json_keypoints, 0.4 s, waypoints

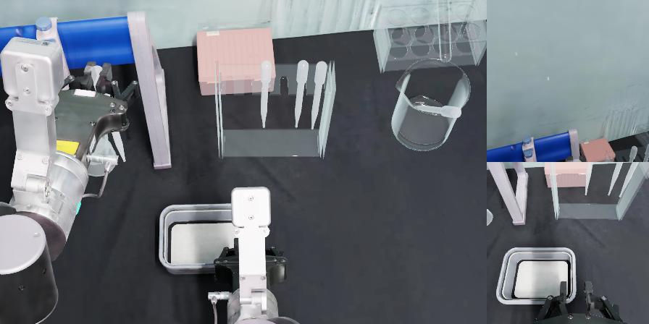R 452 -13 86, 76 -1 -66, -2 -100 0, 23. L 544 142 361, 94 -18 -29, -18 -98 0, 8. Camera 85 10 1064, 45 -2 -89, -4 -100 0
{"right": {"points": [361.0, -11.0, 164.7, 452.1, 9.0, 86.1, 451.2, -34.3, 86.1]}, "left": {"points": [431.5, 163.1, 396.3, 541.7, 128.0, 361.4, 546.9, 155.7, 361.3]}}

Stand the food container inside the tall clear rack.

{"right": {"points": [382.7, -10.3, 126.9, 473.8, 9.9, 48.4, 472.9, -34.0, 48.4]}, "left": {"points": [431.3, 163.0, 396.5, 541.7, 129.1, 361.5, 546.4, 154.0, 361.4]}}
